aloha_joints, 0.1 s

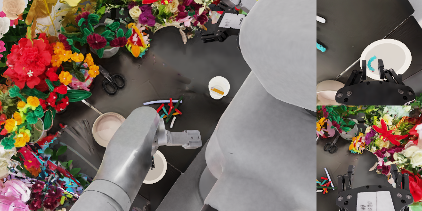R joints -57 13 1 -129 7 15 0, 268 -226 229, 82 11 -56, 15 -99 3, 70. L joints -40 29 104 -89 31 30 -53, 217 98 21, 0 0 -100, -72 69 -1, 22. Camera 63 261 1249, 17 -23 -96, -81 -59 0
[-0.696, 0.501, 1.815, -1.555, 0.540, 0.529, -0.933, 0.31, -1.003, 0.235, 0.024, -2.243, 0.126, 0.259, 0.001, 1.00]

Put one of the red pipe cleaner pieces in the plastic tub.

[-0.686, 0.486, 1.762, -1.582, 0.496, 0.650, -0.959, 0.32, -1.003, 0.235, 0.024, -2.243, 0.126, 0.259, 0.001, 1.00]
